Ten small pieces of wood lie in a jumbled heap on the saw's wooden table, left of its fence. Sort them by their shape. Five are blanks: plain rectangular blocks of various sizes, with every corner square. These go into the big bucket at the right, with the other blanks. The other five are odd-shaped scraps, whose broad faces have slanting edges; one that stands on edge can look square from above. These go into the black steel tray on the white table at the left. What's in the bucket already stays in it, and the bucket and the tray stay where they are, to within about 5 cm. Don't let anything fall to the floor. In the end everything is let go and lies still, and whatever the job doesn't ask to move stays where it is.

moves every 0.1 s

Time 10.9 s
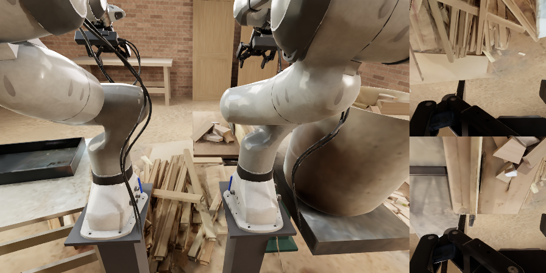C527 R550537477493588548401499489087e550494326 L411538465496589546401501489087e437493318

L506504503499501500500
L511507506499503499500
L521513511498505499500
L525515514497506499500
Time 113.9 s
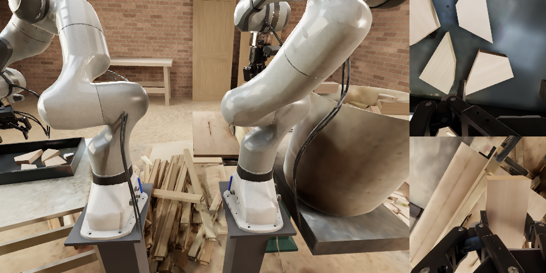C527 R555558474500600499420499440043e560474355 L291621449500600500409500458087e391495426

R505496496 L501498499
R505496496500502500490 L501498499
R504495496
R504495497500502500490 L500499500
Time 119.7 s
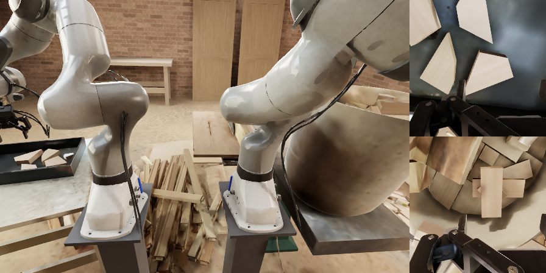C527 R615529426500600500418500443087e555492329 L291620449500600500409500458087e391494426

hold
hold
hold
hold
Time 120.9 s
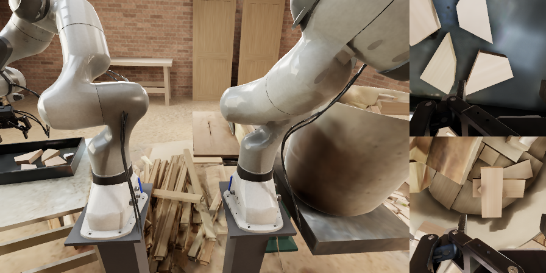C527 R615529426500600500418500443087e555492329 L291620449500600500409500458087e391494426

done
